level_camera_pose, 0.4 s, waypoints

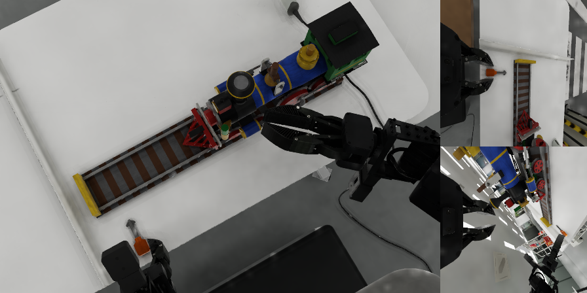R 83 868 225, -98 -8 20, -13 -53 -84, 28. L -152 1068 21, -22 85 47, 88 -3 47, 38. Camera 1101, 0 98 21, 100 0 0
R521717306402492520487447416028 L462767255478585547588497547038

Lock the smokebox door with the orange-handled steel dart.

R521717306402492520487447416029 L461770257477584548588497547039
